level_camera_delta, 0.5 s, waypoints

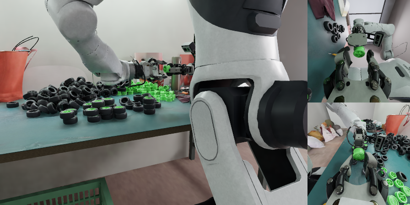R 69 67 942, -91 0 -41, -41 0 91, 31. L 48 64 933, 91 0 42, 0 -100 0, 46. Camera 248, 0 23 97, 100 0 0

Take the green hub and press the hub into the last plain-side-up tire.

R500500500500500500487 L502499501500501500472
